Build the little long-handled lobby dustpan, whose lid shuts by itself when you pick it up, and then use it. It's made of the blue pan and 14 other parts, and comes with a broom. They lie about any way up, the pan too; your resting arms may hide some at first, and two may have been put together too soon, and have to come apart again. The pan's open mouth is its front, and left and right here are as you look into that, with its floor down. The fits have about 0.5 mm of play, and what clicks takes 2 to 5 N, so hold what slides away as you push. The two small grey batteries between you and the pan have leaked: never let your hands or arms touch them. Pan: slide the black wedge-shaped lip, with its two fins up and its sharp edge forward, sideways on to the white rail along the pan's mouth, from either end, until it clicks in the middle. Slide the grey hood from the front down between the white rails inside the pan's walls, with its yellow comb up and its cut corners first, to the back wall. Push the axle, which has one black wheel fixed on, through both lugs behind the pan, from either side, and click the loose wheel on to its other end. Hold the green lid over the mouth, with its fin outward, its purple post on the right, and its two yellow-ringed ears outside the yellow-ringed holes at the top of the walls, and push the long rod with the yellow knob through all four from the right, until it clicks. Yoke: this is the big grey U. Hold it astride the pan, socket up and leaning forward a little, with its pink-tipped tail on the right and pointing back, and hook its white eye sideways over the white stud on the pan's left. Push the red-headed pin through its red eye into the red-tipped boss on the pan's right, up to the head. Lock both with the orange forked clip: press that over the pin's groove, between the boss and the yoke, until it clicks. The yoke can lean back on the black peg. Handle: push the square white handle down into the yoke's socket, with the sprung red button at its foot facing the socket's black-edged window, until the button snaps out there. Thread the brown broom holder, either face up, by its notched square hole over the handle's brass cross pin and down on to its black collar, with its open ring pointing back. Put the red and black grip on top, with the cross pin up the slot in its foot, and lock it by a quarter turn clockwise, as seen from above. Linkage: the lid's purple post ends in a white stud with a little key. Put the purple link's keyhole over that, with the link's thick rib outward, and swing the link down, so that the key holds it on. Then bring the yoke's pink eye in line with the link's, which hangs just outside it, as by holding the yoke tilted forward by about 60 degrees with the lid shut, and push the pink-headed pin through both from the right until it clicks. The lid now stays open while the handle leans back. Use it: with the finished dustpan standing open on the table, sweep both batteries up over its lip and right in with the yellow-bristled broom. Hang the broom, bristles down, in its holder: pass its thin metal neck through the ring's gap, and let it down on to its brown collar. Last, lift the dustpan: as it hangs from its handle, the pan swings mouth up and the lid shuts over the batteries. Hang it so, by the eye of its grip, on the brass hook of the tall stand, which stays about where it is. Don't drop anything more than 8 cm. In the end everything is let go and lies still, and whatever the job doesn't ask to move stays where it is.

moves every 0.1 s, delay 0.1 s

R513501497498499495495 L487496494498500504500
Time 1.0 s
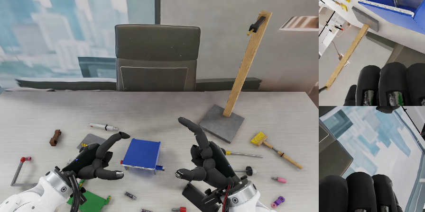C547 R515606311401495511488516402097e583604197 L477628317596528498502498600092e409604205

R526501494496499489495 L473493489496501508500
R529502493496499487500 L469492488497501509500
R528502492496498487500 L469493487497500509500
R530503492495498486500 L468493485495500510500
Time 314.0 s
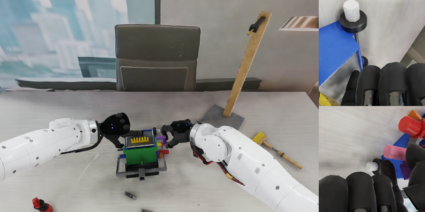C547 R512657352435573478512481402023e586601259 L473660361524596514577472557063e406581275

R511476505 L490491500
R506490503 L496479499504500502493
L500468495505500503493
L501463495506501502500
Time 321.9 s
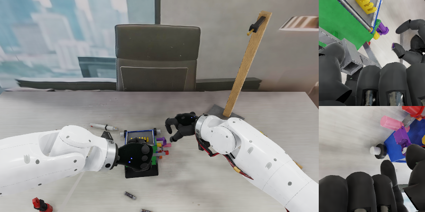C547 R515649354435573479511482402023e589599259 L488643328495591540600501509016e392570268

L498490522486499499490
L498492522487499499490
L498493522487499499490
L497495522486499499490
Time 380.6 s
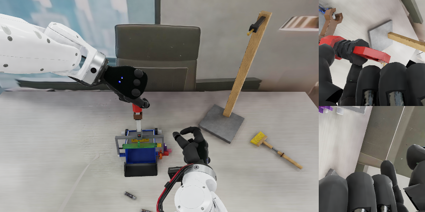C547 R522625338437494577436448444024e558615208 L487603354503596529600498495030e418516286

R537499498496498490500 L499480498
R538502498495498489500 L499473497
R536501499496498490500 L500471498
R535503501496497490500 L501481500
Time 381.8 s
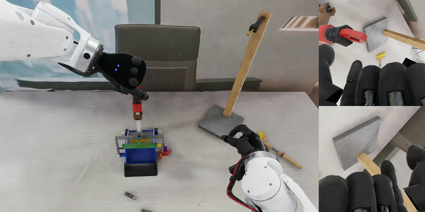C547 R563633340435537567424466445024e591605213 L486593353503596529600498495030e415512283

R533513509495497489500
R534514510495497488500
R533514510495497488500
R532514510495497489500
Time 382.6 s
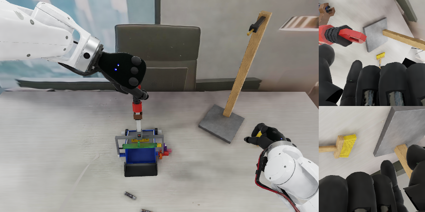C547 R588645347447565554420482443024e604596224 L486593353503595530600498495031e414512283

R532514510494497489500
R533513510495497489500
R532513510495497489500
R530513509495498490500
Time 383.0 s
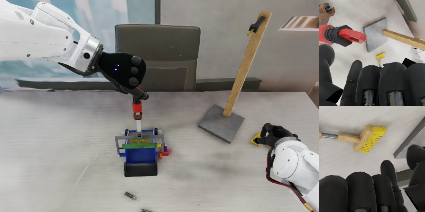C547 R600652351456577546421490440024e607593230 L486593353503595530600498495031e414512283

R519507507497499494500
R515505506498499495500
R515506505498499494500
R515507504497499495500
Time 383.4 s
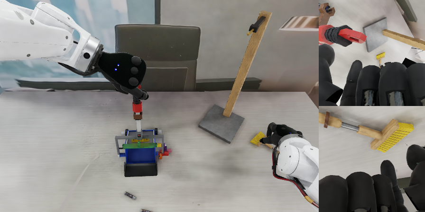C547 R608656353463583541421495439024e608592235 L486593353503595530600498495031e414512283

R512505504498499496500
R510503504499499496500
R508503503499499497500
R506503502499500498500
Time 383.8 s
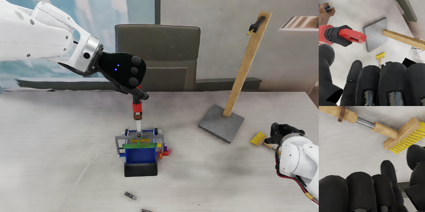C547 R612658355467586539422498438024e608591237 L486593353503595530600498495031e414512283

R506503502499500498500
R506503502499499498500
R506503502499499498500
R503502502
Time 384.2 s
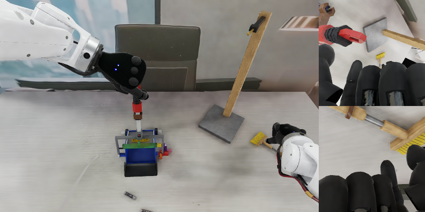C547 R615659355470588537422500437024e608591239 L486593353503595530600498495031e414512283

hold
hold
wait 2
R499512499
R499524499
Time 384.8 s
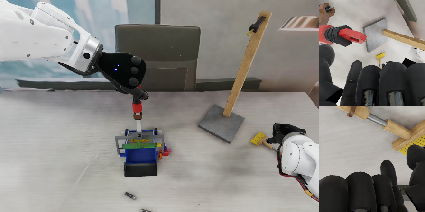C547 R616660356470588537422500437024e607592240 L486593353503595530600498495031e414512283

R497525499
R495518502499500501500
R496512504
R496510505
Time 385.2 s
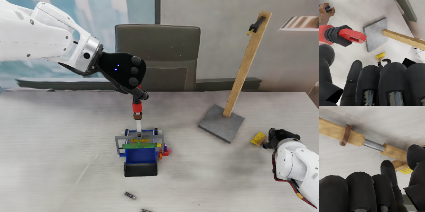C547 R615669356470588536423499437024e604595242 L487593353503595530600498495031e414512283

R497506503500500500486
R498502502500500500486
R500500501500500500484
R500500500500500500490
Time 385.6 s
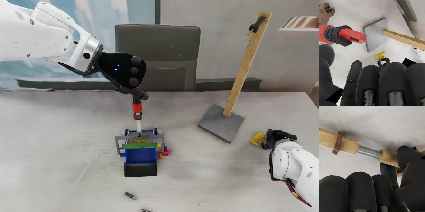C547 R614671357470588536423499437011e602596243 L487593353503595530600498495031e414512283

R500500500500500500494
R500500500500500500494
R500500500500500500494
R500489500
R500477500
R502470501
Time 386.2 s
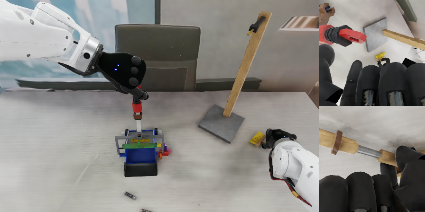C547 R613668357469588536423499436010e603595243 L486593353503595530600498495031e414512283

R504470500
R503482500
R503493500
R502500499
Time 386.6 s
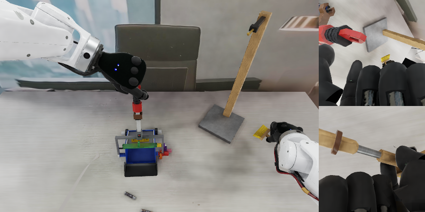C547 R613659357469588536423499436010e607592241 L486593353503595530600498495031e414512282

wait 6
R494498498500497494494 L489504490502503496500
R488497495500494489494 L479508481504506493500
R486498495499494489494 L476510480502505494500
R487499494499494489494 L492515478502505493500
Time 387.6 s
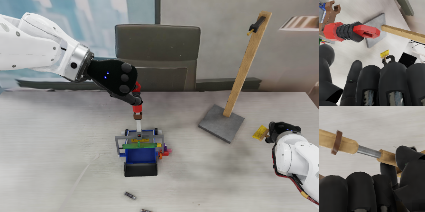C547 R611658356477591535426507433010e608591240 L482595348510594533599493489031e408513280

R486497495499493488494 L505520475503507492500
R486497495499493489494 L508522475502507493500
R486498495499494489494 L510523476502506493496e488520501
R487496496500494489494 L513524475503507492500e489523502
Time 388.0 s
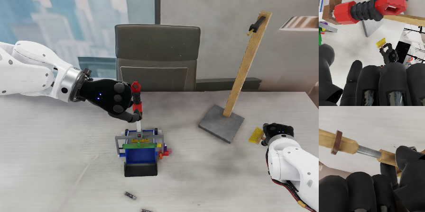C547 R607657354490594532434518427010e609589239 L483601340523590536596484479031e403518278

R486497497499493489494 L514524474502507492500
R487497496499493488494 L514524474502507493500
R486496496500493488494 L515524474503507492500
R486496496499494489494 L514524474502507492500
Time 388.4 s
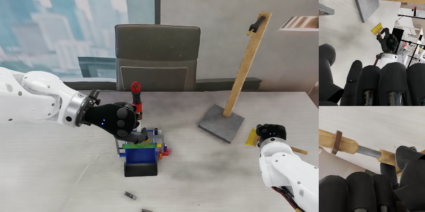C547 R602656352503595532445528421010e610588240 L489610330537585538591475468030e401526280

R486496496499494489494 L514525474502507493500
R486495497500493489494 L515525474503507493500
R487497496500494489494 L515524474502507493500e502527506
R487497496499494488494 L519524476502506494500e505528508
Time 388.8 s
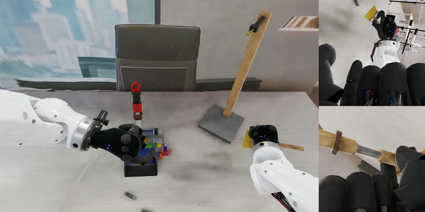C547 R597655350517593532458536417010e611587241 L495620320550578538584467458030e402535283

R485497496499493488494 L523522481502505494500
R486496496500494489494e498504498 L522520482501505495500
R487497496499494490494e497505497 L526518487501503497500
R485500494498494490494 L531517491501502498500
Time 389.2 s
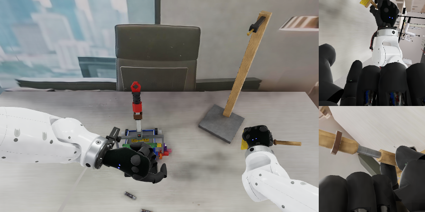C547 R592652348530589534472542414010e610587242 L503628313558573537579462452030e406544287

R485499494499494489494 L533514491501503498500
R482499494499492487494 L519509494
R480497495499491484494 L506503497e501508500
R479498494499491484494 Le496505498
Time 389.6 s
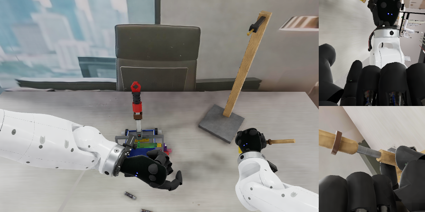C547 R587651346544582536489545411010e610588242 L513632311560571536577461449030e412549291

R478498493499490484494
R479499493499490483494
R479500493499491483494e495507499
R479500493498491484494
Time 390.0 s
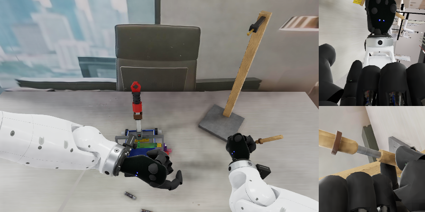C547 R579650343558569543513544411010e609588243 L513632311560571537577461449030e412550290

R479502492498491484494
R480502492499491483494
R480502492499491483494
R480502493499491483494
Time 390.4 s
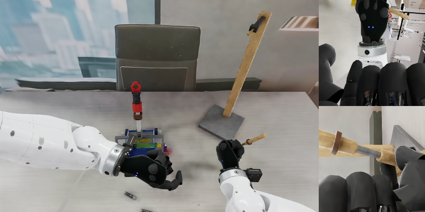C547 R572650340568554551535537414010e607590243 L513632311560571536577461449030e412550290

R480502493498491484494
R480502493498491484494
R480501494499491483494
R480502494499491483494
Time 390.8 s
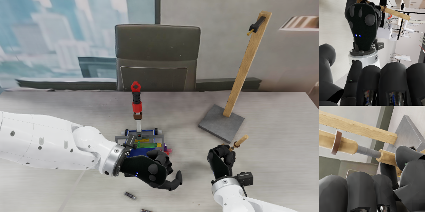C547 R564650337572537559554524419010e606591244 L513632311560571536577461449030e412550290

R480503493499491483494
R481503493500491483494
R480503493499491483494
R481503494499491483494
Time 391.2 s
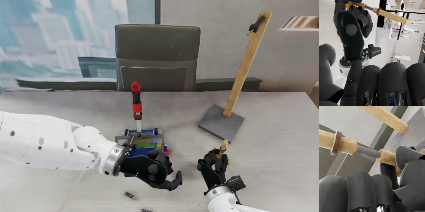C547 R557651333571519568568507427010e605592245 L513632311560571536577461449030e412550290

R480502494499490483494
R480502494499491483494
R480502494499491483494
R486501496500494491494
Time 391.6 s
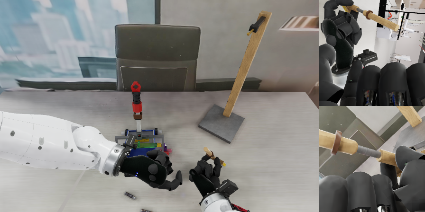C547 R550652331564502577577488437009e604592247 L513632311560571536577461449030e412550290

R489501497500495492494e498496513
R488500497500494489494e498494517
R486499498500494489494
R491497500501496494494
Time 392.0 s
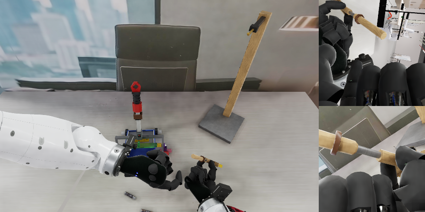C547 R545653329557494582578475443009e603591251 L513632311560571536577461449030e412550290

R492499499500497496494
R493500498500497494494e498495514
R491500498500496493494e497493517
R489498500500495493494
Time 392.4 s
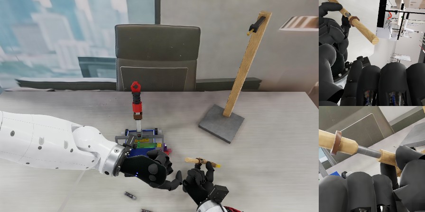C547 R543654327553489584578469446009e603590254 L513632311560571536577461449030e412550290

R490498500500496494494
R493500499500497496494
R496499499e497496509
R498499500e498496509
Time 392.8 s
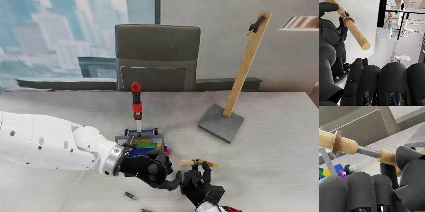C547 R541654327549486586578463450009e602589257 L513632311560571536577461449030e412550290

R497498502
R498498501
hold
hold
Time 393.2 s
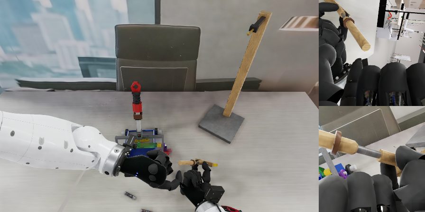C547 R540654327548486586578463450009e601588259 L513632311560571536577461449029e412550290

hold
L509501503499500499500
L516501506
L518501506
L512501504500500499500
L509502503
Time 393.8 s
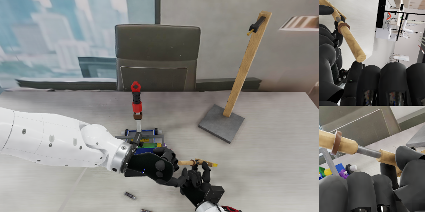C547 R540653327548485587578463450009e601588259 L518632313561571536577460449029e415552292

L508503503
L508503503
L507503502
L506504501
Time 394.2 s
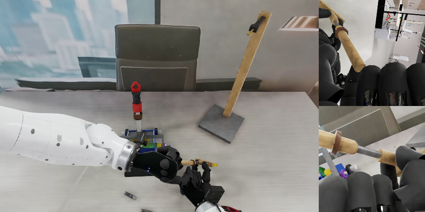C547 R540653327548486587578463450009e601588259 L521634315561570536576460450029e418554292

L506504501
L505505502
L504503501
L502501500499500499472
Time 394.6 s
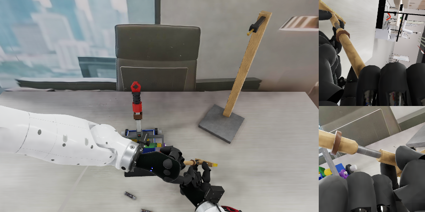C547 R540654327548486587578463450009e601588259 L522635315561571536576460449029e420555293

L501500500499500499472e499504499
L501500501500500500495
hold
hold
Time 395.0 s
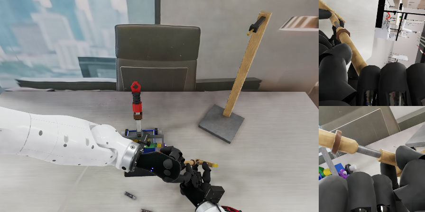C547 R540654327548486586578463450009e601588259 L523635315562570535576459449008e420556293

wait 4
R498500500500500500514
R497499499500500500507
R497499499500500500512
R502501500500500500510e499498504
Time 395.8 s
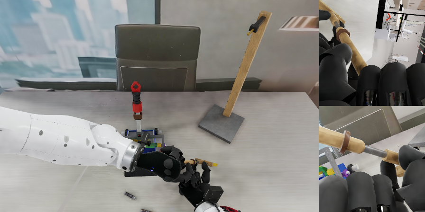C547 R539653327548485587579463451015e601588259 L523636316561571536576459450008e420556293

R503502501500500500505
R502502501
R503502500
R502502500
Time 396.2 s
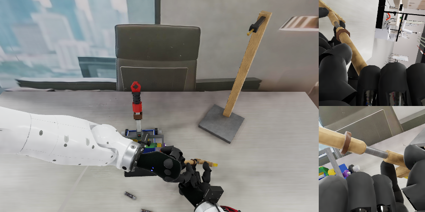C547 R539653327547485587579464451020e601588260 L523635316561571536576459450008e420556293

R499503495
R496504489
R493505485
R492505486
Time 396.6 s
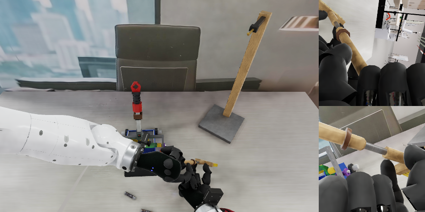C547 R538654325548485586578463450020e600589260 L523635316561571535576459450008e420556293

R493503488e494502506
R494502490e494500508
R493500493
R494500494
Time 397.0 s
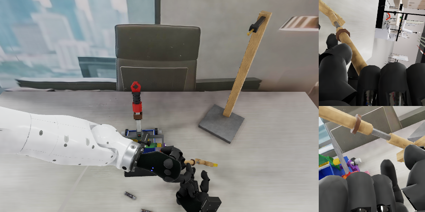C547 R536655320548485587578463450020e599590260 L523635316561571535576459450008e420556293

R495502493
R496502492
R497502494
R498501496
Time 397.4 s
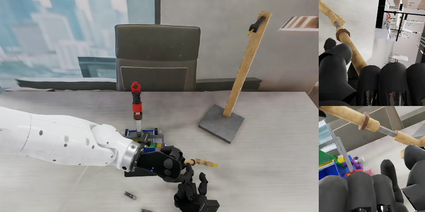C547 R535655318548485587579463450020e598591261 L523635316561571535576459450008e420556293

R499501498e497499505
Re498499505
hold
hold
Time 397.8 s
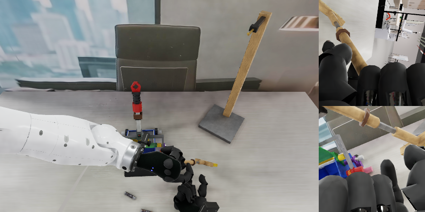C547 R534655317548485587579463451020e597591261 L523635316561571535576459450008e420556293

hold
hold
R499498498495500502500 L492488496499500503496
R498496495489500505500 L484476493498500506496
R498493496489500506500 L481471495498499506496
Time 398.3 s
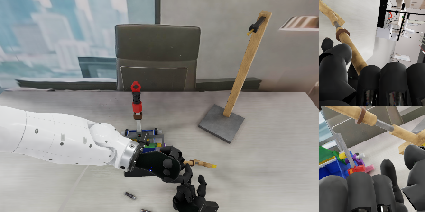C547 R533655316548491588580462453020e598590261 L521633314559573534577461450008e417553292

R499493497490500506500 L481471495498499506496
R499494497489500506500 L480470494497499507496
R500495497489500505500 L481471495498499506496e476476486
R499495498489499506500 L480471495498500506496e476479483
